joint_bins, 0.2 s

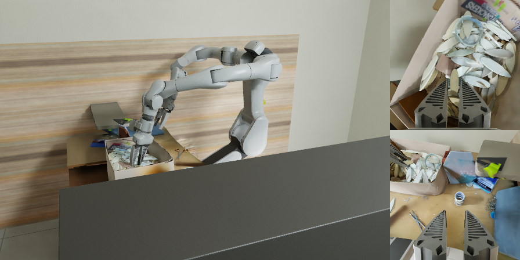R joints 9 -84 -105 -130 122 -43 -45, 496 -245 139, 44 11 -89, 26 -97 1, 59. L joints -6 12 112 -47 -56 51 -36, 704 121 86, 28 -5 -96, -84 -49 -21, 36. Camera 955 1686 830, -32 -88 -34, -94 34 0

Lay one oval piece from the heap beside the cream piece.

128 128 128 128 128 128 128 127 129 129 126 127 129 129 128 63
